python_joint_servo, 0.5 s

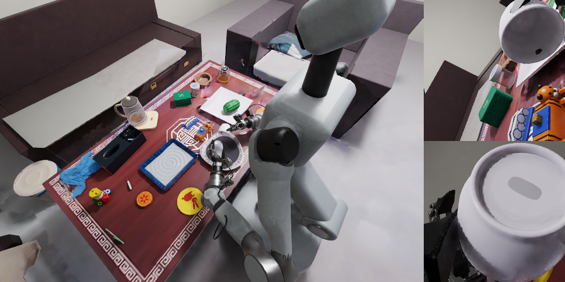R joints -79 72 21 84 46 -21 -72, 310 -2 186, 30 93 20, 60 -3 -80, 68. L joints 106 -50 -26 -108 45 -46 -13, 272 104 209, 61 -79 -3, -45 -31 -84, 100. Camera -49 535 1035, 36 -43 -83, -76 -65 0
right.servo_j([-1.379, 1.254, 0.373, 1.469, 0.811, -0.372, -1.259])
right.gripper.move(0.068)
left.servo_j([1.850, -0.876, -0.447, -1.890, 0.791, -0.798, -0.219])
left.gripper.move(0.100)

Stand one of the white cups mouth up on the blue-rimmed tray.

right.servo_j([-1.352, 1.228, 0.300, 1.425, 0.941, -0.351, -1.259])
right.gripper.move(0.057)
left.servo_j([1.776, -0.798, -0.334, -1.867, 0.885, -0.753, -0.333])
